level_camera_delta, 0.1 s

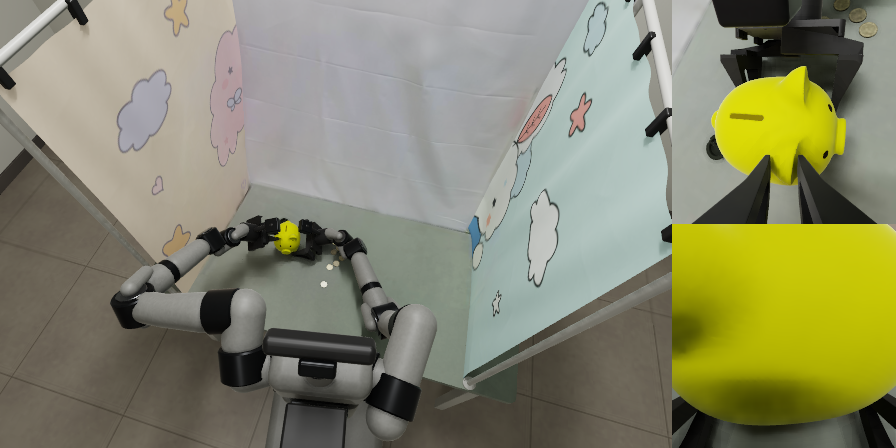R -131 1220 643, -89 45 3, 2 -3 100, 88. L -190 1125 617, 63 73 28, 13 25 -96, 17. Camera 1242, 1 86 51, 100 -1 0

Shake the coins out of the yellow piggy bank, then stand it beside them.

R517500500499502500501 L498499500500500500485
